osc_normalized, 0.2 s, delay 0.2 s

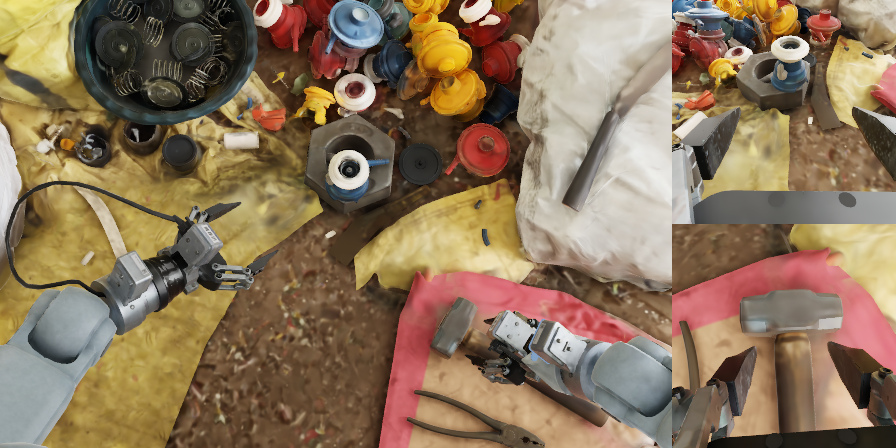R 301 -133 59, 16 50 -85, 95 -30 0, 59. L 365 219 167, 69 -54 -47, -62 -79 0, 87. Camera 115 43 1222, 26 6 -96, 23 -97 0

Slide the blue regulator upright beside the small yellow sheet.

[-0.046, -0.107, 0.114, 0.000, 0.000, 0.000, -0.18, 0.091, -0.073, -0.066, 0.000, 0.000, 0.000, -0.73]
